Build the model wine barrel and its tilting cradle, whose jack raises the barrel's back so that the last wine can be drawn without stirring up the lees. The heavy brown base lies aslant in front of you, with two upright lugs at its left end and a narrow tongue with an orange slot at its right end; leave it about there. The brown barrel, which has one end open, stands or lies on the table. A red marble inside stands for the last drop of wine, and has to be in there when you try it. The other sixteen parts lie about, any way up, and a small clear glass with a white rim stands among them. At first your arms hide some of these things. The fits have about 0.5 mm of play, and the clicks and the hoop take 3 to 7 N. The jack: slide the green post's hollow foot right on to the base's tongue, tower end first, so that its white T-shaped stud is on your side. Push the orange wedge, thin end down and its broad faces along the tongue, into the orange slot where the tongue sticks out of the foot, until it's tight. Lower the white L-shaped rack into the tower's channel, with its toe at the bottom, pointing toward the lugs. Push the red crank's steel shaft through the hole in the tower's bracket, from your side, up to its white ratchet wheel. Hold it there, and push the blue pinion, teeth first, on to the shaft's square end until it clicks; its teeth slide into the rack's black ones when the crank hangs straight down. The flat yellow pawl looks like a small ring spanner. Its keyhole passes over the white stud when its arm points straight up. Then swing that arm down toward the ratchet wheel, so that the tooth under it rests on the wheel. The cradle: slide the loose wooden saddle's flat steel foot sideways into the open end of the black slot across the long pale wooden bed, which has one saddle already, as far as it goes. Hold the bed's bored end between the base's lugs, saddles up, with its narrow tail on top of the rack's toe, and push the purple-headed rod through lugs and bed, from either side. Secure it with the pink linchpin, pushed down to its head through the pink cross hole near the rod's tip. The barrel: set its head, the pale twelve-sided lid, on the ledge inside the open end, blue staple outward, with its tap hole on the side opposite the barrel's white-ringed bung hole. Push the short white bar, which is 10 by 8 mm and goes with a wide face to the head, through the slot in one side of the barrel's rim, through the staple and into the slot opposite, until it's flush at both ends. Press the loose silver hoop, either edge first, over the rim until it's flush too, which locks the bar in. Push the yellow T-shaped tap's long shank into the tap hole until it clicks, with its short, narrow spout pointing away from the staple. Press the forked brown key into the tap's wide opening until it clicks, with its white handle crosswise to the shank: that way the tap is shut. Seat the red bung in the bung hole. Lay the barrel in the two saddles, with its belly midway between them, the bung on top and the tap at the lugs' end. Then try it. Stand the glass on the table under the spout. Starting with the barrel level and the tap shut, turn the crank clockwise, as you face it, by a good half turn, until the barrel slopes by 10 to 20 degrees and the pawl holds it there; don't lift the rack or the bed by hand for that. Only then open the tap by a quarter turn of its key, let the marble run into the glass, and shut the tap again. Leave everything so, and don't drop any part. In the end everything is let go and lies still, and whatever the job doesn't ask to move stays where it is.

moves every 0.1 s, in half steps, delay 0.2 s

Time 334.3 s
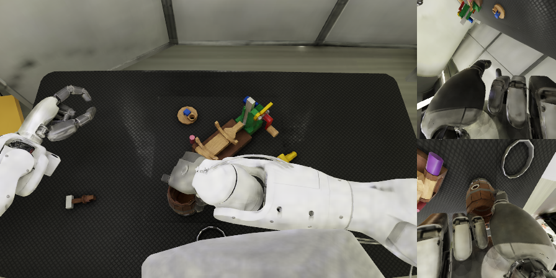C565 R490673293503600503569500428078e590615264 L430648340577545546450497587022e394600224

R504502502500500500509
R504502502500500500505
R502500500
R502490500
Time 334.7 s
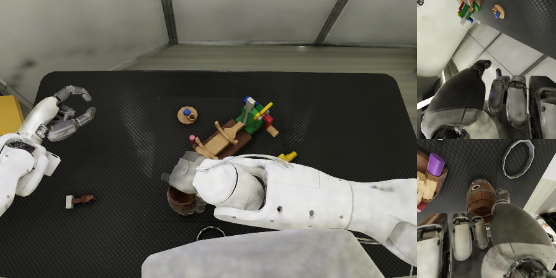C565 R490673293503600503569500427088e590615264 L430648340577545546450497587022e394600224

R502482500
R502468502500502500505
R500458500500500500505e502496502
R500428502
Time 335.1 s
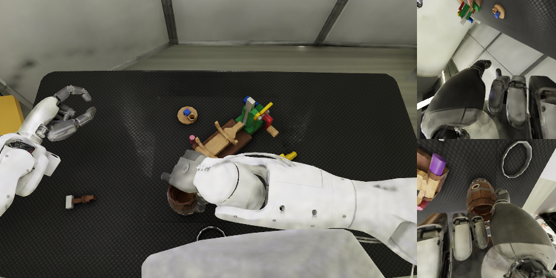C565 R490670293503600503569500427090e590614265 L430648340577545546450497587022e394600224

R500402500
R500436502
R500484502
R502502500
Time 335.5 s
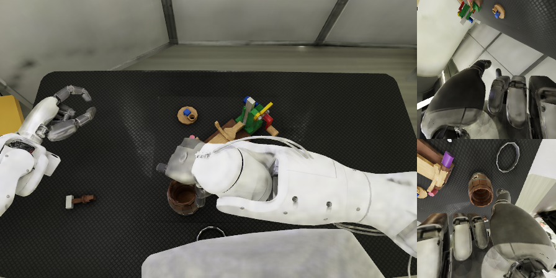C565 R490655293503600503569500428093e591611266 L430648340577545546450497587022e394600224

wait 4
R507502507489508509500e513510491
R533502531465526533500e551532466
R578498567445546559500e592550432
R631490604445560577500e615550404
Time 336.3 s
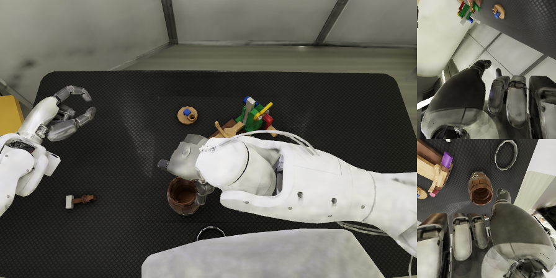C565 R492654295496600495565499424093e595612263 L430648340577545546450497587022e394600224

R676482620461568577500e614534390
R689480609479562560500e593512400
R639486568493540536500e556500435
R558494525499516512500e520498474
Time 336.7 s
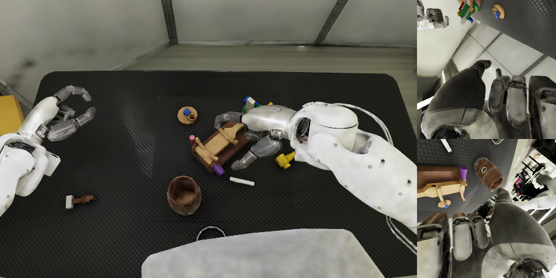C565 R521650316439576479529496404093e614620246 L430648340577545546450497587022e394600224

R510500503
hold
hold
hold
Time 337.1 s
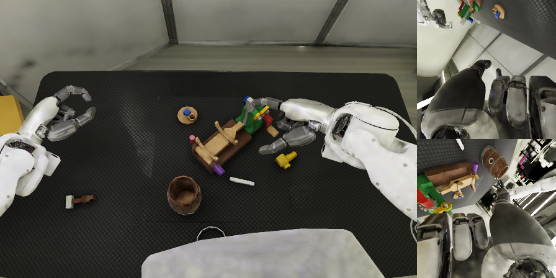C565 R533649322429569485517497402093e621620239 L430648340577545546450497587022e394600224

R519502514499508506500e503504492
R574514549500528520500e511516469
R644532577503550532500e519524445
R694546575507562531500e522522434
R702548552508560521500e522516436
R644534525507540511500e514508457
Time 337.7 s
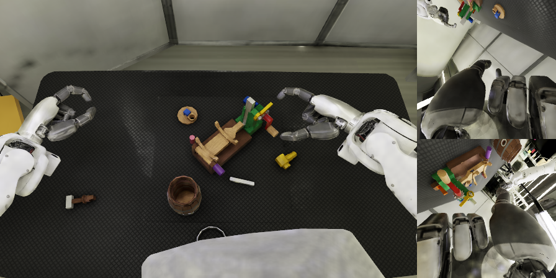C565 R554653333418556508491500400093e623623231 L430648340577545546450497587022e394600224

R558514507504516504500e505502484
R510502501
hold
hold
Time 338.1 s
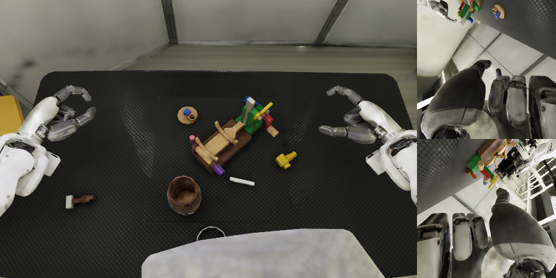C565 R578658339418549530467502406093e625625223 L430648340577545546450497587022e394600224

hold
L510502501500504502500e502502504
L538508501497514506500e507504515
L576516501495526512500e512508527
L608520499494534518500e519510540
L631524495496542526500e526508552
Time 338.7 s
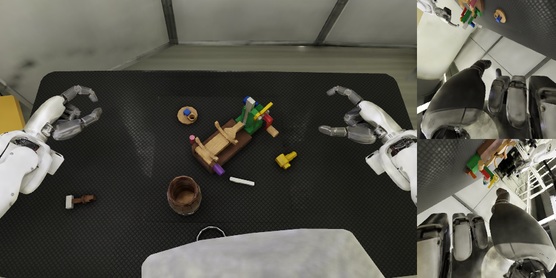C565 R578658339418549530467502406093e625625223 L436649340578548539457496590022e395601226

L641524490497550534500e533504563
L638524488498552542500e538496570
L626524487502552550500e544488572
L609520490505550557500e548478572
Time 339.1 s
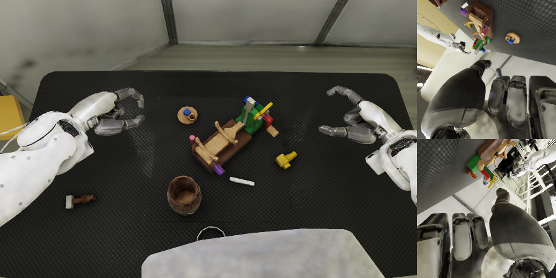C565 R578658339418549530467502406093e625625223 L464655338574567512490494599022e401601238

L587514496509546561500e550468571
L562506505515540564500e551462563
L539496515519534562500e549458555
L522488522519526556500e544458544
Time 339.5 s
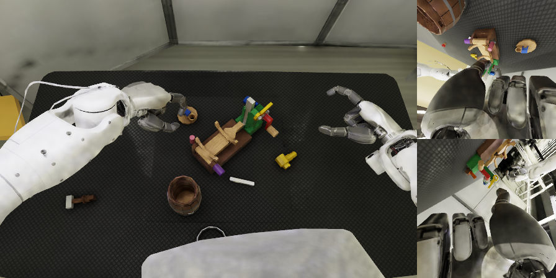C565 R578658339418549530467502406093e625625223 L484659336539592495529494596022e411597252

L512482525518518548500e539462534
L506482521515514535500e530472523
L503488514510508521500e517482514
L500496504503502508500e506494505
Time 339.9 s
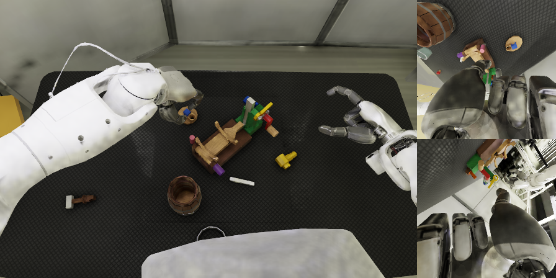C565 R578658339418549530467502406093e625625223 L488657341500600504547496588022e419589261

hold
hold
hold
hold
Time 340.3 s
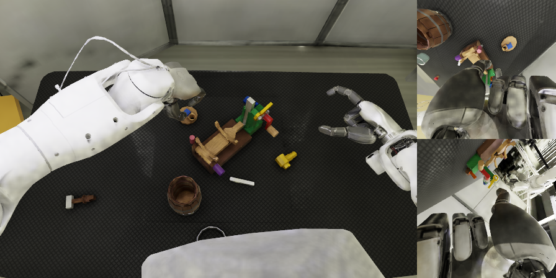C565 R578658339418549530467502406093e625625223 L489656342494600507549497587022e422588263

L499520508503502506500e511506507
L500566528512508523500e540520524
L506608543521516540500e573536537
L518618546526524546500e591544538
L527598538527528540500e586542528
L524558522518520526500e557528515
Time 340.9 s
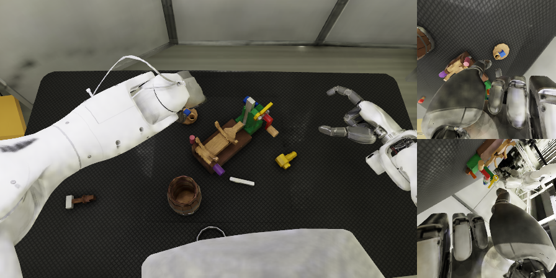C565 R578658339418549530467502406093e625625223 L488672349474594520557498582022e431592267

L513522507507508511500e524512506
L504504500
L500500500
hold
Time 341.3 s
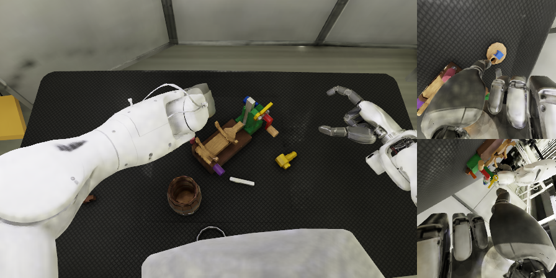C565 R578658339418549530467502406093e625625223 L492682353462586533566500575022e442597270

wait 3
L498510504500500498515
L495520508500500498515
L493524507498500500508
L493526507
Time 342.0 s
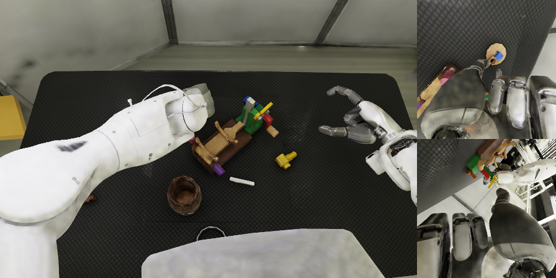C565 R578658339418549530467502406093e625625223 L491683354463587534565499576032e442598270

L495522506
L498520504e518498504
L498514504500500500495e516494505
L499508506502500500495
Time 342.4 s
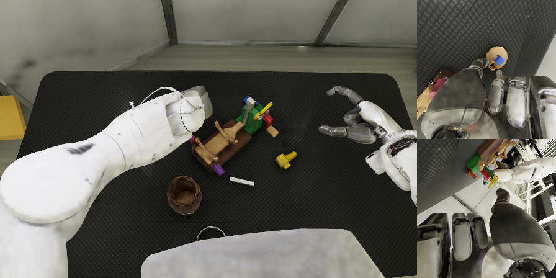C565 R578658339418549530467502406093e625625223 L490688355463587533565500576035e445601270

L500506502500500498491
L502504498500500498493
L502504496500500500491
L504504498500500500494
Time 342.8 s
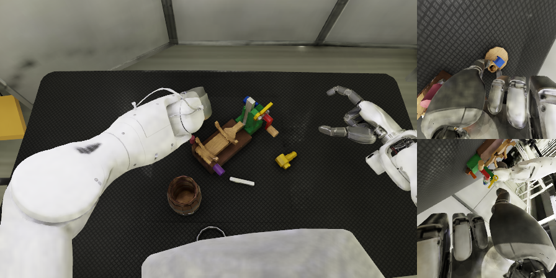C565 R578658339418549530467502406093e625625223 L489690356463587533565499576029e447601271

L502502498500500500479
L500502498500500500482
L498502498500500500483
L500502498500500500483
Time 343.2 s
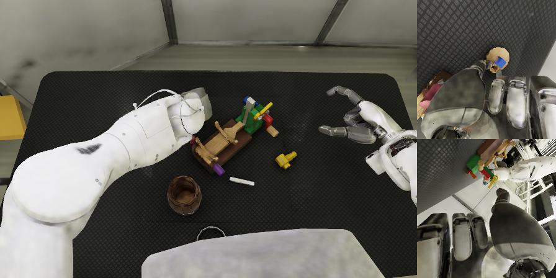C565 R578658339418549530467502406093e625625223 L490691356463587533565499576020e447601271

L500492498500500500483
L500482498
L498438502
L498400502
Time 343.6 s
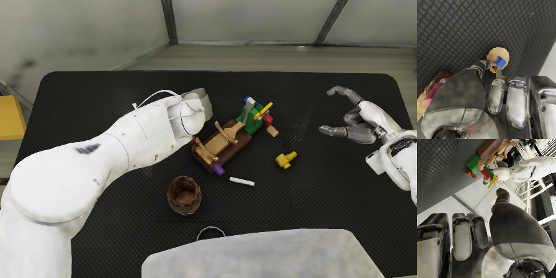C565 R578658339418549530467502406093e625625223 L490690355463587533566499575019e446599271

L498386504
L498390502
L498436502
L498482502
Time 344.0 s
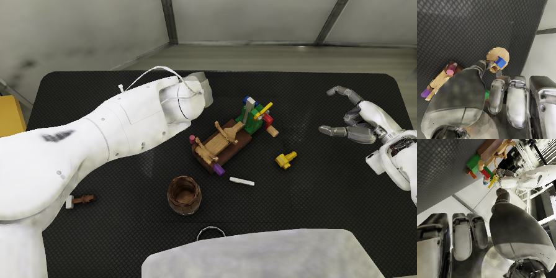C565 R578658339418549530467502406093e625625223 L490670355463587533566499575019e440589271

Le506492503
hold
hold
hold
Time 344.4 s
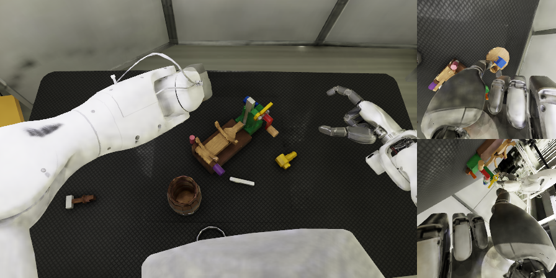C565 R578658339418549530467502406093e625625223 L489665355463587533565499576019e438585270

hold
hold
hold
hold
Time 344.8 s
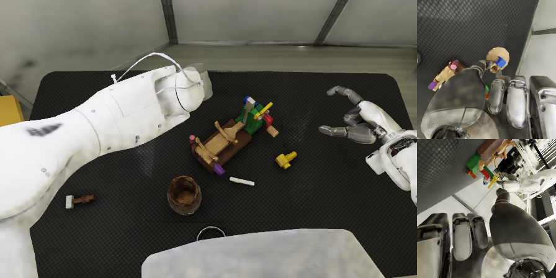C565 R578658339418549530467502406093e625625223 L489665355463587533565499576019e438584270

hold
L502500498498498498490e502500500
L505500494495496493490e498500500
L509498489491494489490e494498497
L514496479488492481490e488496497
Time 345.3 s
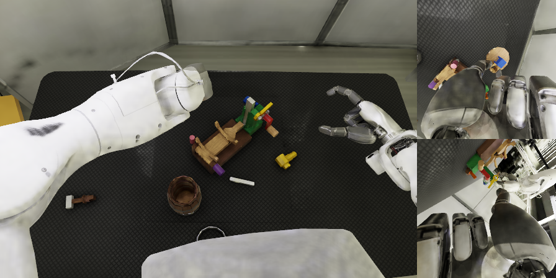C565 R578658339418549530467502406093e625625223 L490665355464588532565499576019e438584270

L520492474484490475490e484496495
L525486472481486470490e482496494
L531482469479486468490e483496492
L535474467477486464490e481496492
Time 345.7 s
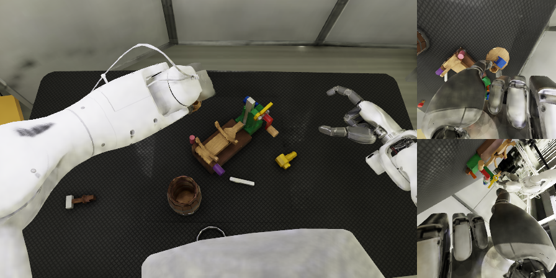C565 R578658339418549530467502406093e625625223 L493664351474594523560497580019e436584270

L539466465475484460490e477494490
L541458465474482458490e477494490
L541448467474484456490e475494488
L541438471474484454490e475494488
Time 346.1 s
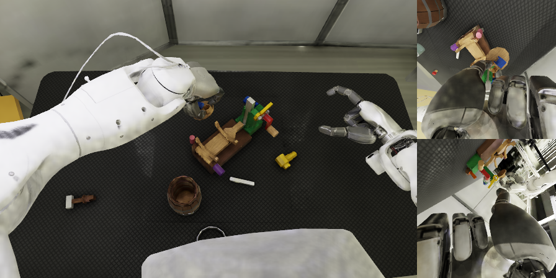C565 R578658339418549530467502406093e625625223 L501659344499600504550497587019e432583268

L540428473474484452490e475494488
L538422475474486452490e475494486
L534418479474486454490e477496486
L530416483476486456490e477496486
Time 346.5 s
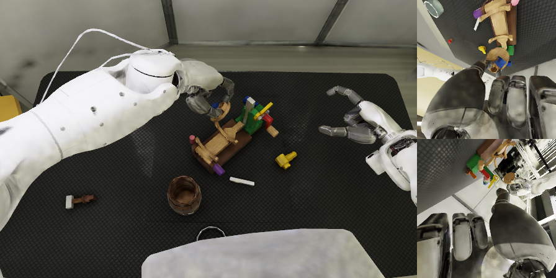C565 R578658339418549530467502406093e625625223 L511644337538591485537500593019e426581265

L523416486478488458490e479496486
L517416489479490460490e481496486
L511420493481490464490e481496488
L507428495485492469490e483496488
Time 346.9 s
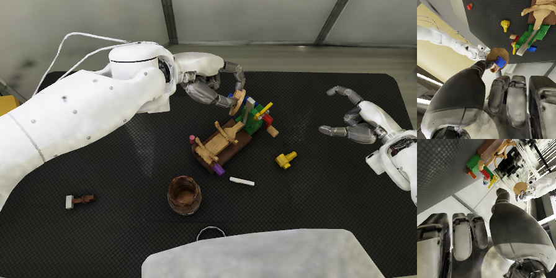C565 R578658339418549530467502406093e625625223 L517626333567570475529507596019e422580262

L504440496486494473490e487498491
L502450496490496477490e491498493
L500462498491496483490e493498493
L500478500495498490490e494498495
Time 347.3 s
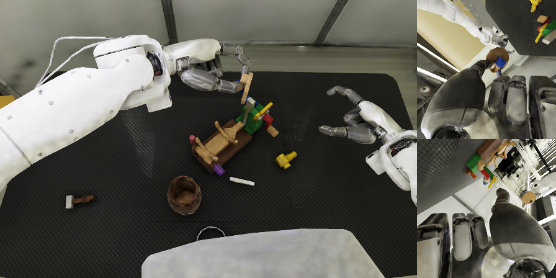C565 R578658339418549530467502406093e625625223 L518612332582550472526512596019e419580260

L500492500e498500498
hold
hold
hold
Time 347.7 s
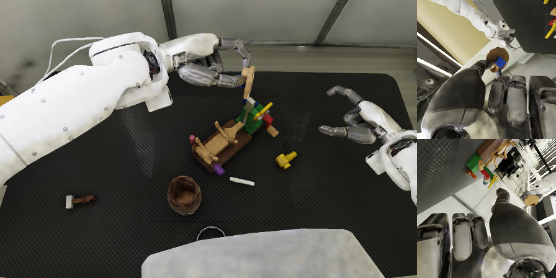C565 R578658339418549530467502406093e625625223 L518608332585545472525513596019e418580260

hold
L500498498e498500500
L504494498496498496490e498502500
L508490499493496489490e498506500
L510484497491496483490e498508500
L510480497488494479490e496510498
L512476497486492477490e496514498
